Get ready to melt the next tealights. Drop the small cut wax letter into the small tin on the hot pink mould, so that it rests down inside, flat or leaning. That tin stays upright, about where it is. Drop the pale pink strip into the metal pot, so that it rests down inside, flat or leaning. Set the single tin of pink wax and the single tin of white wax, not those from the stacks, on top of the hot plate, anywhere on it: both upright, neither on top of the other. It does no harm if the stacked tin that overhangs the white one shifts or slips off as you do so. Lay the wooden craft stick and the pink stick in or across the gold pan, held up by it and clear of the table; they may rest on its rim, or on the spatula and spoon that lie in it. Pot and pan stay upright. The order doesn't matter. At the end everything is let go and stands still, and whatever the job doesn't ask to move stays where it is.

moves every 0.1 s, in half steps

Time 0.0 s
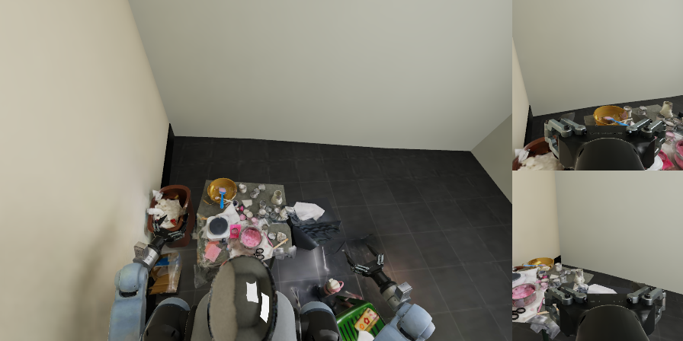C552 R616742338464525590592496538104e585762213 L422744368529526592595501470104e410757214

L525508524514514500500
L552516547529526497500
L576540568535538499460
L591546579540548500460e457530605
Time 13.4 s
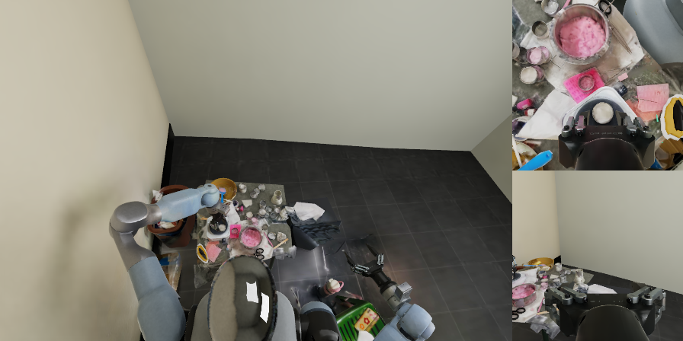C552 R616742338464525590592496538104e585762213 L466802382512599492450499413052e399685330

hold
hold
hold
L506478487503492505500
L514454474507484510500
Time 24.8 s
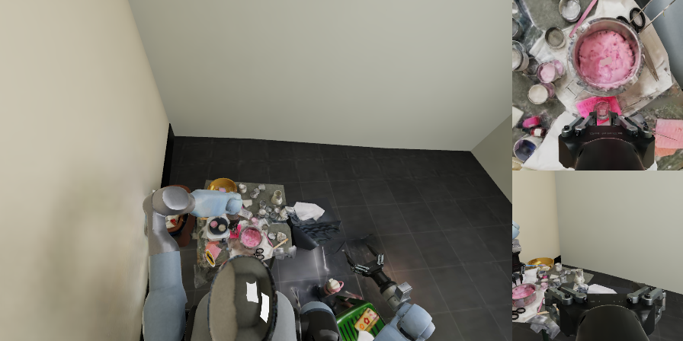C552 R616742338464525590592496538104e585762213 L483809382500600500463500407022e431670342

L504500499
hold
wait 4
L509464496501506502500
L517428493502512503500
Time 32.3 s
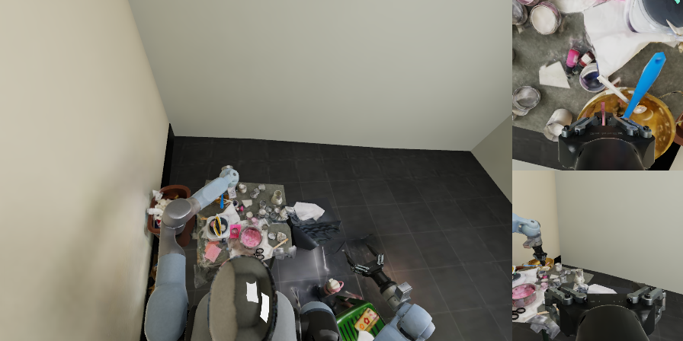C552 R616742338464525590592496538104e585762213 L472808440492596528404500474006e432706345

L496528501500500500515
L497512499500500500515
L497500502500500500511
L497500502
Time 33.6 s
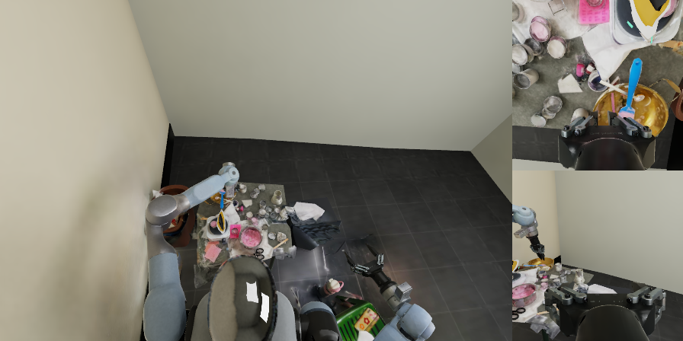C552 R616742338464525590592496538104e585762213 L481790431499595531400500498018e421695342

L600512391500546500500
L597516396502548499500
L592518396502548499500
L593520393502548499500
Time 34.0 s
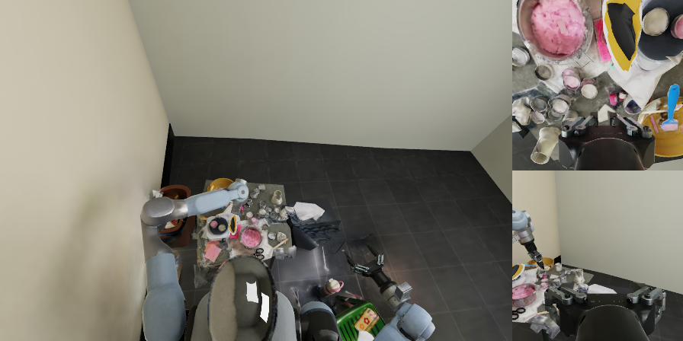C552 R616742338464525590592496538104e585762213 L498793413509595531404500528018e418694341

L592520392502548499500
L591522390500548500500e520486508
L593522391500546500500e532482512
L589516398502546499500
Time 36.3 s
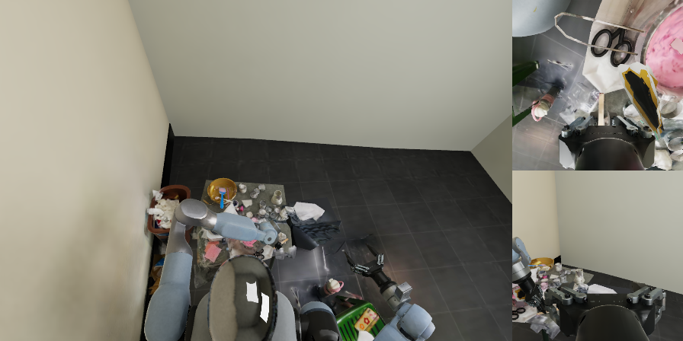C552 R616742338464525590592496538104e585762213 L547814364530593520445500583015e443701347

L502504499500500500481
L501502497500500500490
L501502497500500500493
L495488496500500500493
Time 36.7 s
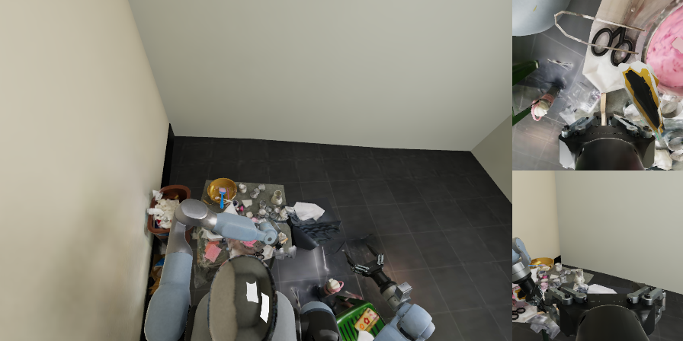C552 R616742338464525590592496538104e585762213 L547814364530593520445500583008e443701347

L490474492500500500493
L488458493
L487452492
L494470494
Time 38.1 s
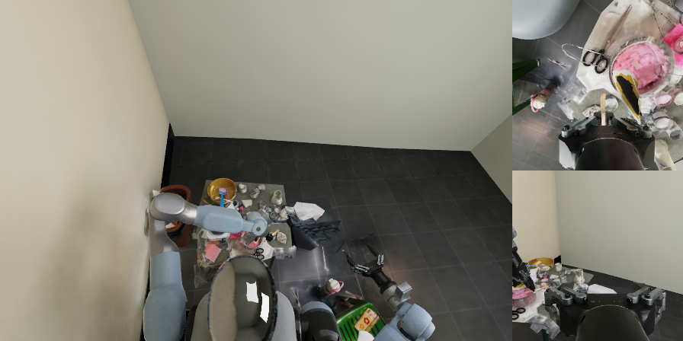C552 R616742338464525590592496538104e585762213 L531790368528593523437500578008e426685343

L404478590503482498493e434460472
L400496595500480500493e446464473
L396496604503478501493
L396496604502478499493
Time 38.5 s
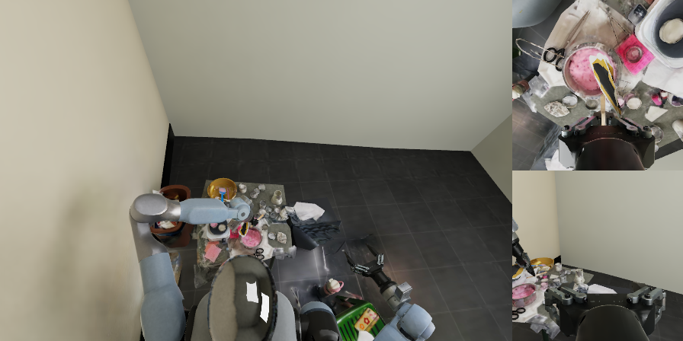C552 R616742338464525590592496538104e585762213 L514788384526593527428500570008e415680338

L397500601502476499493e467480479
L398498603503476501493e480476484
L395496603503476501493
L393496606503476501493
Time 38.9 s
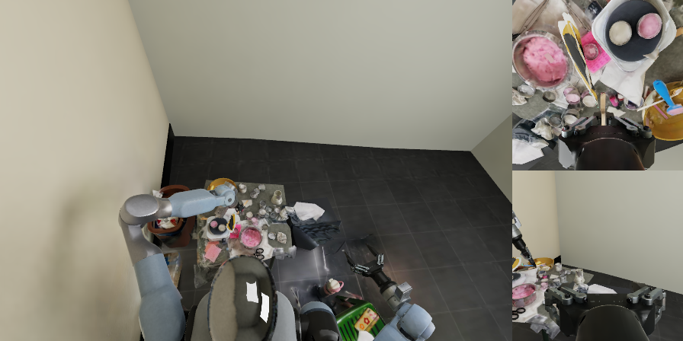C552 R616742338464525590592496538104e585762213 L493788405522592531418500557008e408678335

L395496603502476499493
L397498601502476499493e506490501
L392500602503476501493e516488506
L390496606504478502493
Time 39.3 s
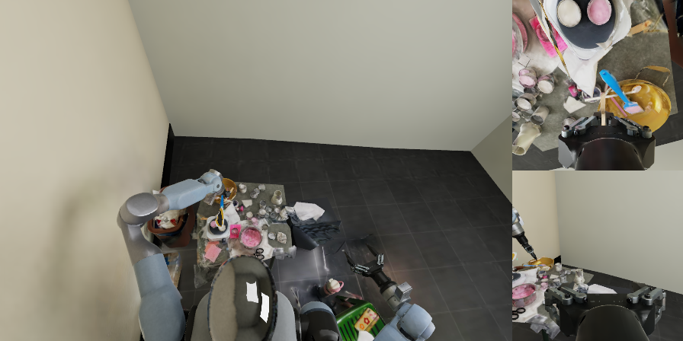C552 R616742338464525590592496538104e585762213 L470787428517592536409500542008e409678335

L392496605503480501493
L401528596501480502493
L407556588501480502493e550546532
L440586551500484500493e548552529
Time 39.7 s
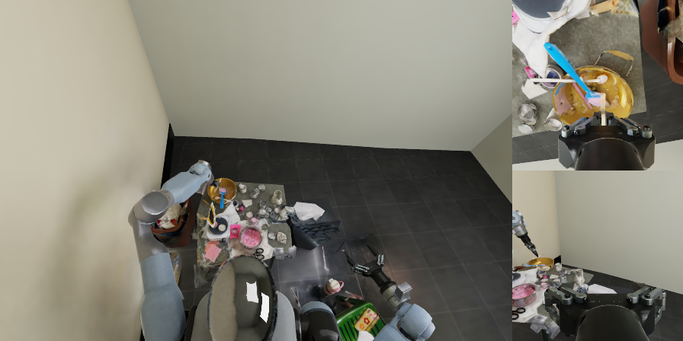C552 R616742338464525590592496538104e585762213 L455791444513592538405501531008e414683339

L462596525502488503493
L488586503
L499568498
L498532501500498500515
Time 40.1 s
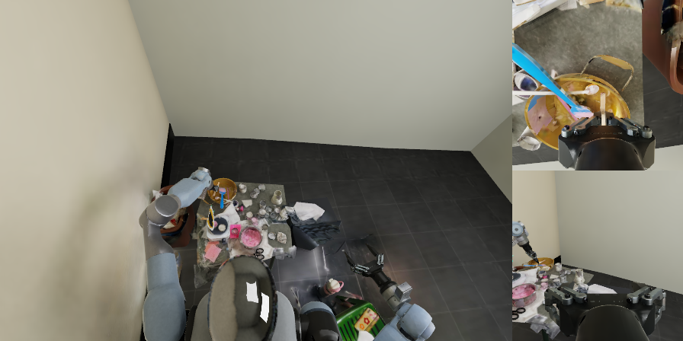C552 R616742338464525590592496538104e585762213 L450808447510591539403500526009e420694342

L498512501500500500515
L499502503500500500511e512492504
Le512492504
hold
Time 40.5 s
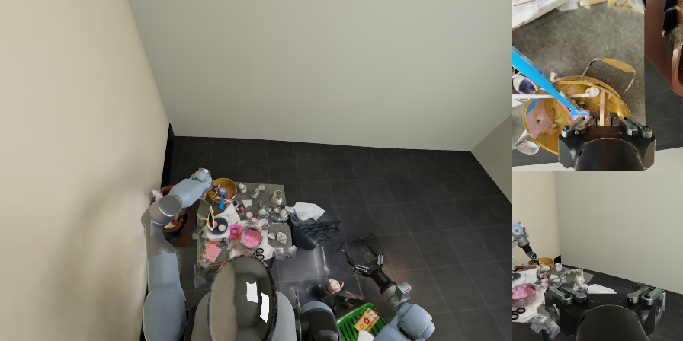C552 R616742338464525590592496538104e585762213 L450809447510592539403500526020e421694342

L498498504
L498500501
hold
hold
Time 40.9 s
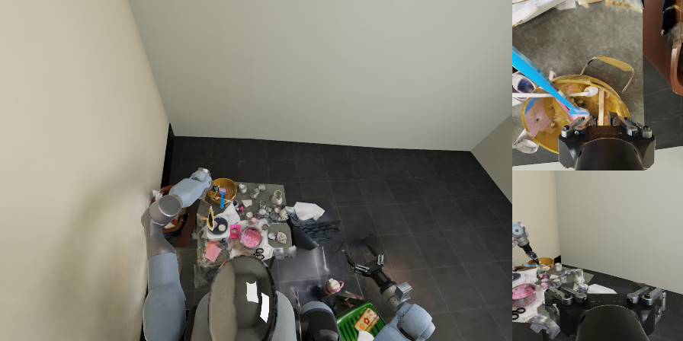C552 R616742338464525590592496538104e585762213 L450809448510591539403500525020e421693342

hold
hold
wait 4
L501470497
L501440497
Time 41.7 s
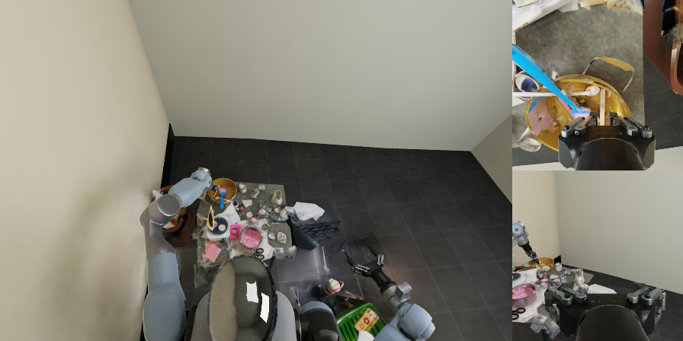C552 R616742338464525590592496538104e585762213 L450806447510592539403500526020e420691342

L497414492
L497408481
L499422477
L501436476e487436480
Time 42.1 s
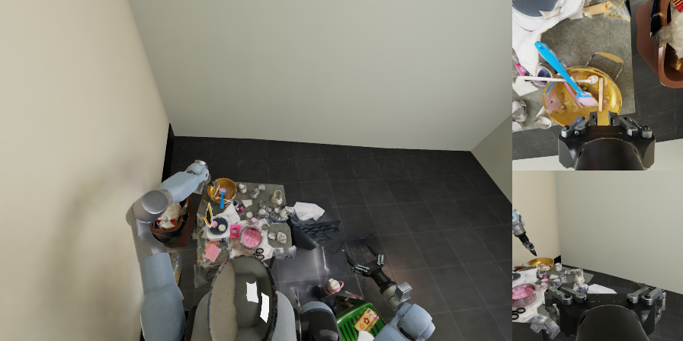C552 R616742338464525590592496538104e585762213 L449789444510591539403500525020e414679338

L501468483e499458491
L495490496
L499504496
L501504497
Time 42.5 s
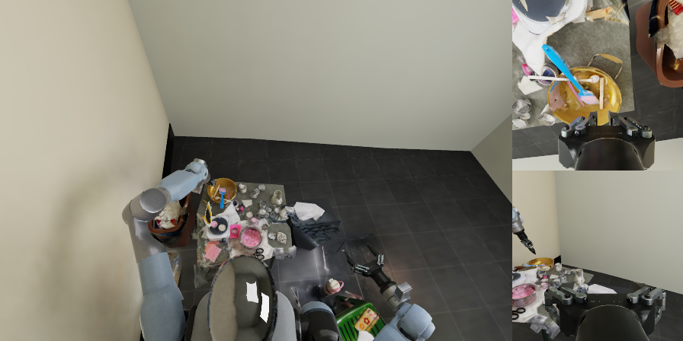C552 R616742338464525590592496538104e585762213 L449786443510591539403500525020e414674337

L501504497
hold
hold
hold
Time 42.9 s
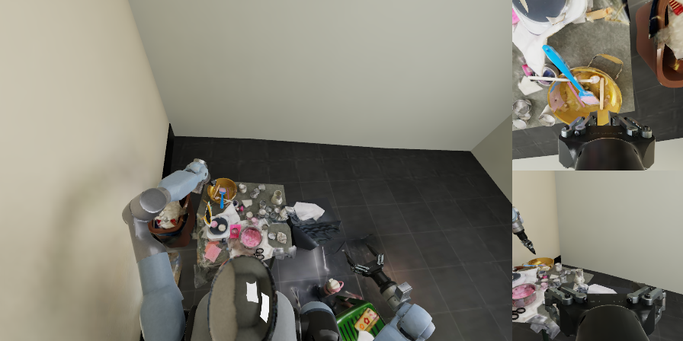C552 R616742338464525590592496538104e585762213 L449786443510591539403500525020e414675337

hold
hold
hold
hold
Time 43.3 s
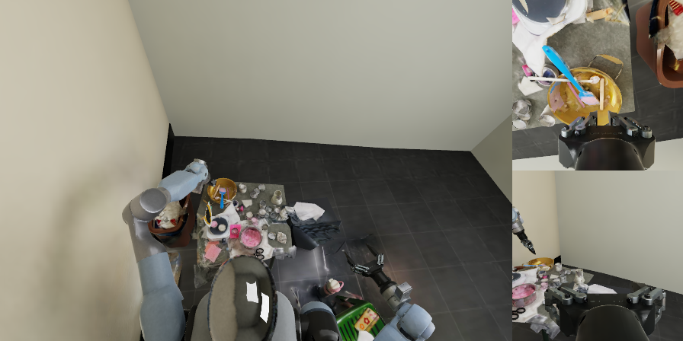C552 R616742338464525590592496538104e585762213 L449786443510591539403500525020e414675337

hold
hold
hold
hold
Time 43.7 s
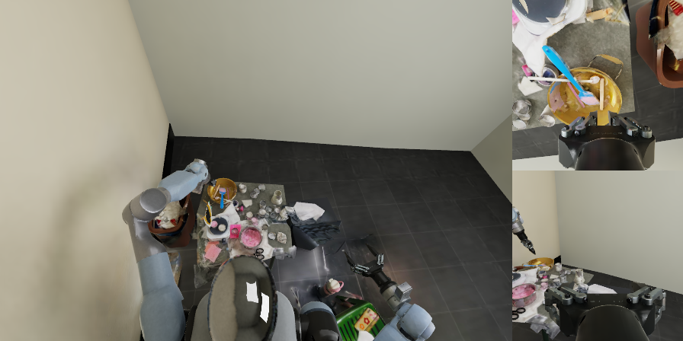C552 R616742338464525590592496538104e585762213 L449786443510591539403500525020e414675337

done
